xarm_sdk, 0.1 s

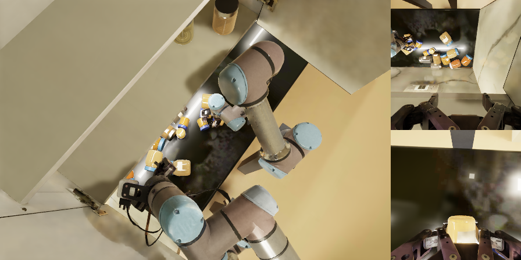R 351 -191 42, -13 -10 -99, -10 99 -9, 53. L 374 271 668, 51 -3 -86, 3 100 -1, 88. Camera 233 227 1420, 14 -20 -97, -81 -59 0
right.set_servo_cartesian([350.9, -191.3, 42.5, -175.0, -8.3, -175.0])
right.set_gripper_position(514)
left.set_servo_cartesian([374.1, 271.5, 667.9, -179.2, 30.7, 178.8])
left.set_gripper_position(850)

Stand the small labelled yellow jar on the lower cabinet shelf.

right.set_servo_cartesian([346.3, -186.2, 65.6, -175.0, -8.2, -175.1])
right.set_gripper_position(125)
